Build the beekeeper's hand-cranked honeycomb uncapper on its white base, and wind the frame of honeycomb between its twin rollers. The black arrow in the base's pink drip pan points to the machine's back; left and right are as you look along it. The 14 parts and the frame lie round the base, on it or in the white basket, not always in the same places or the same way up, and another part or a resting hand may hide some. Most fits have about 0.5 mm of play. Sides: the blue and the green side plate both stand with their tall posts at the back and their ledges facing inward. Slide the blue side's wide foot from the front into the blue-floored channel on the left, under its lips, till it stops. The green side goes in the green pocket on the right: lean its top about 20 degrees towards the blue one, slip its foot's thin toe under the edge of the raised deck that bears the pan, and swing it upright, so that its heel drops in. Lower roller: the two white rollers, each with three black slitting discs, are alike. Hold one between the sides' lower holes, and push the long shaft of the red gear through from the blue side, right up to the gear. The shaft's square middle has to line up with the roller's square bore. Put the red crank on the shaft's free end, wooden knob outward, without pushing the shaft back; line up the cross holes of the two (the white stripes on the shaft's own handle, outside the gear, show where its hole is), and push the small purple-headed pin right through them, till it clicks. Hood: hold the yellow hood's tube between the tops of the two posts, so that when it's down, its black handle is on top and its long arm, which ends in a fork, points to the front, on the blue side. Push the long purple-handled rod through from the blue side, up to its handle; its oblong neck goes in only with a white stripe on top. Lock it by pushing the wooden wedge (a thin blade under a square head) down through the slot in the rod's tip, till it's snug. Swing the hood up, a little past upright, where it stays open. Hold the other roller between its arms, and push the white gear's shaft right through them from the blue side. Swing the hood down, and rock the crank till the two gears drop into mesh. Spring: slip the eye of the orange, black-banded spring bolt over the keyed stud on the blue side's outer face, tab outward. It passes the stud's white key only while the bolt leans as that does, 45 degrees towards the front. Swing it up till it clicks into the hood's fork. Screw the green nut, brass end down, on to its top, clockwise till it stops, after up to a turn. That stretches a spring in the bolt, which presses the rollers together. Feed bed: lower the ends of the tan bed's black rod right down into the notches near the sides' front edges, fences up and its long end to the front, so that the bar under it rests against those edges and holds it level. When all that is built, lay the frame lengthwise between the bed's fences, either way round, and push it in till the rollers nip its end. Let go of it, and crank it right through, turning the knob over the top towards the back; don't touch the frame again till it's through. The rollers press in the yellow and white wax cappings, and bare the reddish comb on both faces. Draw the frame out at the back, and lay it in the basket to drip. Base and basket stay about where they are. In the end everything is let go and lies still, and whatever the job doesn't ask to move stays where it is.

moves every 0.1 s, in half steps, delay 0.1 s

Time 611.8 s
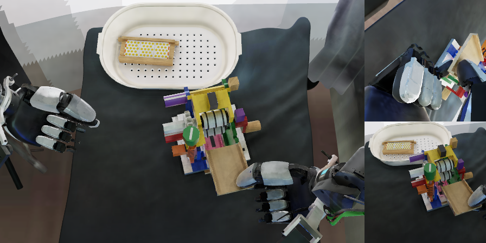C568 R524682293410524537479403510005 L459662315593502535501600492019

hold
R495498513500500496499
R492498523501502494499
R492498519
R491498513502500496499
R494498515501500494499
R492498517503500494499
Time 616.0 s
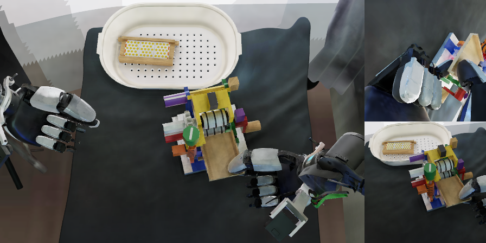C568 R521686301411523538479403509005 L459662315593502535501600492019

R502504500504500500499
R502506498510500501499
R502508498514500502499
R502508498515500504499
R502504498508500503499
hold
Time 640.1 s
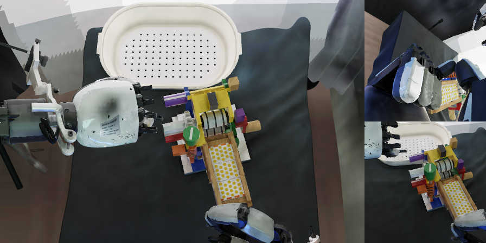C568 R509665277432480571542411515001 L470659316513599492598488514051

R497520486485516506500 L427524492490492517500
R495512487490510505500 L447516498493494511500
R501518488488514505500 L478504500
R507528489483524506500 L494498501
R515540490478530504500
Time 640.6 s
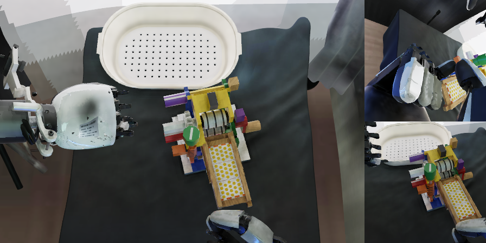C568 R511671275446487583549415518001 L460662315505599487598497518051

R519546492476534505500
R526548501478534502500
R525544503486526499500
R521536506490522499500
R512524503492514501500
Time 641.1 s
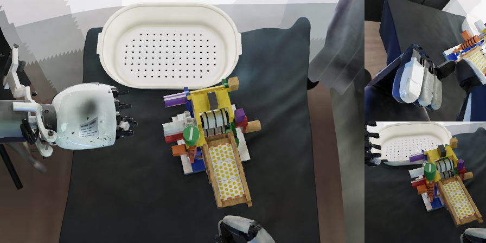C568 R516680275466498594554418518001 L460662315506599487598497518051

R507518507494510501500
R507516511496508500500
R508514515498510500500
R505512513498508498500
R505512512498506500500
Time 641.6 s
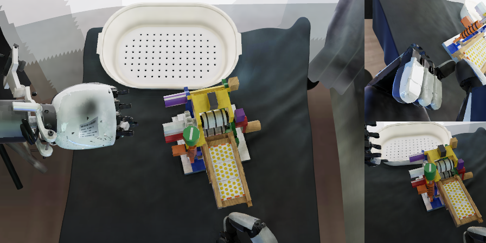C568 R519684277475503597555418516001 L460662315506599487598497518051

R505510512498506500500
R503510510498506500500
R505510510498508500500
R501504506
hold
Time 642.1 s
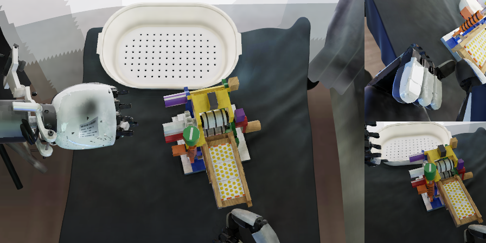C568 R520687279480505598556418515001 L460662315506599487598497518051

hold
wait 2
R499498506
R497498512
R499500514
R498500514
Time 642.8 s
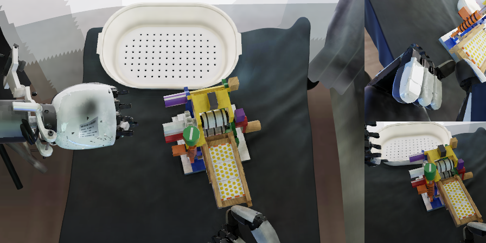C568 R520687281481504598556418514001 L460662315506599487598497518051

R496502515
R495500513
R497500512
R498500514
R498500514
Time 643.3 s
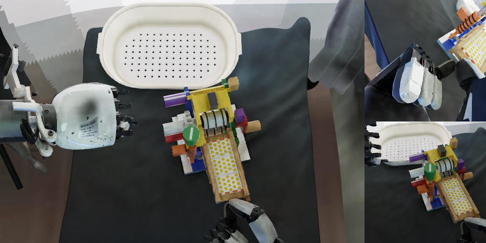C568 R519687284481504598555418514001 L460662315506599487598497518051

R498500516
R496502517
R498500514
R498500514
R498500514
